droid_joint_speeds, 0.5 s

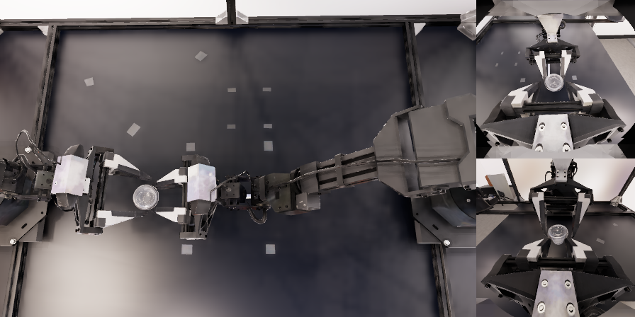R joints 2 35 19 2 -40 -2, -14 142 83, -2 97 -23, 100 2 0, 32. L joints -4 -16 76 -3 -29 2, -12 156 98, -4 -86 -51, -100 4 1, 60. Camera -135 -33 787, 27 2 -96, 0 -100 -2

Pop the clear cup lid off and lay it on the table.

[0.00, 0.00, -0.01, 0.01, 0.01, 0.00, 0.56, 0.01, 0.01, 0.00, 0.01, -0.01, -0.01, 0.00]
